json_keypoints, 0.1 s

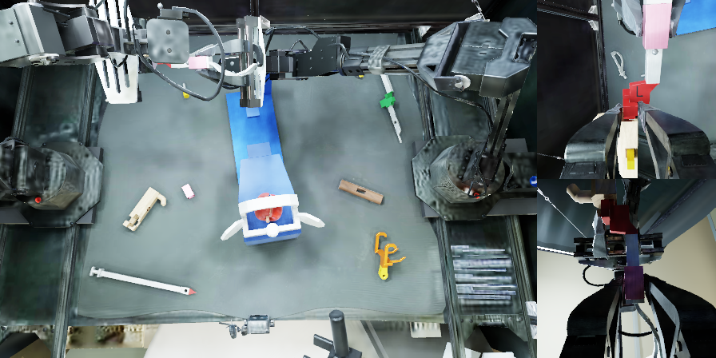R 119 79 327, -30 81 50, -88 -2 -48, 17. L 138 159 335, 49 -25 -84, -87 -1 -50, 14. Camera -198 -18 812, 25 -1 -97, -2 -100 1
{"right": {"points": [154.9, -18.1, 267.4, 135.2, 79.8, 336.4, 102.8, 78.9, 318.5]}, "left": {"points": [79.1, 188.1, 435.3, 123.2, 158.4, 326.4, 152.3, 158.9, 343.3]}}

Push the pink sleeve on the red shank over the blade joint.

{"right": {"points": [155.1, -22.4, 269.8, 127.8, 75.5, 334.3, 110.4, 75.2, 324.3]}, "left": {"points": [79.6, 188.6, 434.7, 129.5, 159.1, 329.1, 146.8, 159.4, 339.1]}}
